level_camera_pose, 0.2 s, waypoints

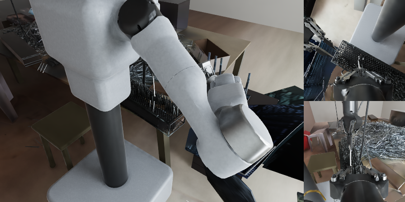R 79 560 795, -56 47 68, 78 2 63, 23. L 7 553 859, 7 99 -15, -98 10 19, 3. Camera 1324, 0 63 78, 100 0 0
R520640449444547568578502563023 L502638465507599485402510519003

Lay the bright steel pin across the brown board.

R518641449440546565574502567022 L501636464519596477404523516000
